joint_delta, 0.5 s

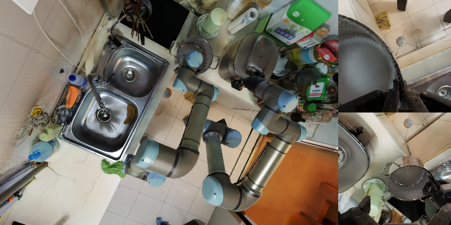R joints 45 -127 111 -96 -71 -41, 373 -323 618, 47 -1 -88, -1 100 -1, 88. L joints 42 -65 87 -116 -92 -62, 531 -145 343, 1 -5 -100, -25 97 -5, 7. Camera 478 213 1555, -14 -15 -98, -39 -90 19

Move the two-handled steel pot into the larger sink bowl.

L557212807483503393494
